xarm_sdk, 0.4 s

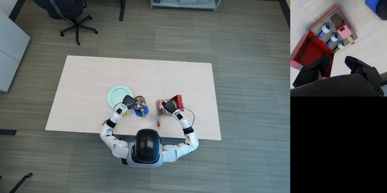R 327 -149 188, 39 -4 -92, 44 89 15, 26, tips -9 65 130, -10 97 128, -47 41 57. L 305 124 178, 1 -1 -100, 72 -70 2, 23, tips 3 68 122, 2 99 128, 45 46 56. Camera 65 16 1132, 32 1 -95, 8 -100 1
right.set_servo_cartesian([326.5, -149.4, 188.3, 170.9, 21.0, 150.6])
right.set_gripper_position(228)
right.move_thumb(-9.3, 65.3, 130.1)
right.move_index(-9.8, 97.1, 128.5)
right.move_middle(-47.3, 40.7, 57.2)
left.set_servo_cartesian([305.1, 124.5, 177.9, 179.1, -0.1, 45.9])
left.set_gripper_position(206)
left.move_thumb(2.7, 68.4, 122.1)
left.move_index(2.1, 98.5, 128.0)
left.move_middle(45.0, 46.1, 56.3)

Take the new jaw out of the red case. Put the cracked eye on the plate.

right.set_servo_cartesian([319.0, -127.7, 154.9, 173.5, 30.7, 169.0])
right.set_gripper_position(297)
right.move_thumb(-9.2, 65.9, 129.9)
right.move_index(-9.7, 96.8, 128.4)
left.set_servo_cartesian([330.8, 78.4, 176.8, 179.5, 0.4, 37.9])
left.set_gripper_position(269)
left.move_thumb(2.5, 69.3, 122.0)
left.move_index(2.0, 98.1, 127.8)
